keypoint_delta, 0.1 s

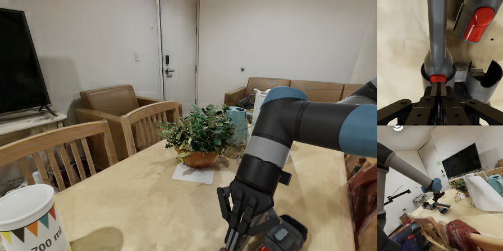R 85 322 240, -38 82 -43, 74 -1 -67, 1. Camera 411, 0 37 93, 100 0 0

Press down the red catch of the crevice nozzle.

R501505502503500497497500503
